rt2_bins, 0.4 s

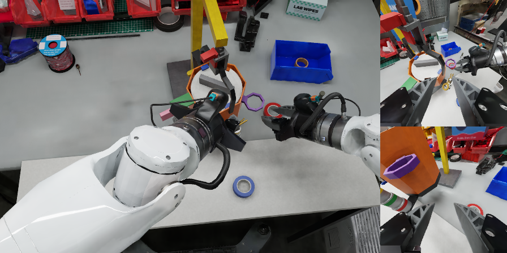R 481 -187 145, 58 55 -60, 56 -80 -21, 37. L 406 -44 303, 62 -44 -66, -59 -80 -2, 30. Camera 94 51 899, 44 -4 -90, -8 -100 0

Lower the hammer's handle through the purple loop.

0 144 95 114 141 153 79 130 139 121 130 123 128 149 155
